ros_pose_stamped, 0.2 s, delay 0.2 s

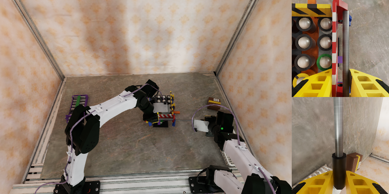R 286 -341 104, 74 -4 -67, 67 -3 74, 15. L 303 -71 130, 0 -49 -87, -100 5 -3, 20. Camera -119 16 833, 62 -4 -78, -5 -100 2
right_pose: {position: {x: 0.2862, y: -0.3415, z: 0.1043}, orientation: {x: 0.661, y: 0.630, z: 0.278, w: 0.298}}
right_gripper: {position: 0.0149}
left_pose: {position: {x: 0.3030, y: -0.0714, z: 0.1301}, orientation: {x: 0.662, y: -0.705, z: 0.187, w: 0.175}}
left_gripper: {position: 0.0202}

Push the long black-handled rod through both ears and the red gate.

right_pose: {position: {x: 0.2864, y: -0.3341, z: 0.1041}, orientation: {x: 0.662, y: 0.628, z: 0.279, w: 0.298}}
right_gripper: {position: 0.0000}
left_gripper: {position: 0.0000}
